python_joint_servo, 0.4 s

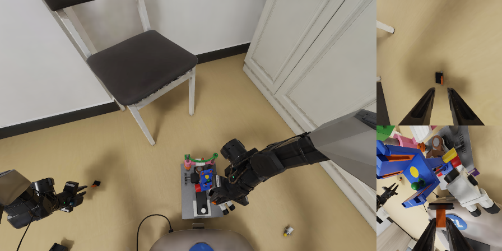R joints 33 128 -74 15 22 44, 252 -45 301, -35 51 -79, -34 -85 -40, 15. L joints 32 165 -75 -47 -31 121, 315 546 76, 42 -9 -90, -89 18 -43, 22. Camera 230 40 823, 51 0 -86, -1 -100 0
right.servo_j([0.580, 2.231, -1.300, 0.259, 0.390, 0.764])
right.gripper.move(0.015)
left.servo_j([0.566, 2.879, -1.313, -0.823, -0.534, 2.111])
left.gripper.move(0.022)

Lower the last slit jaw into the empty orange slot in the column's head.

right.gripper.move(0.000)
left.servo_j([0.545, 2.933, -1.403, -0.795, -0.521, 2.090])
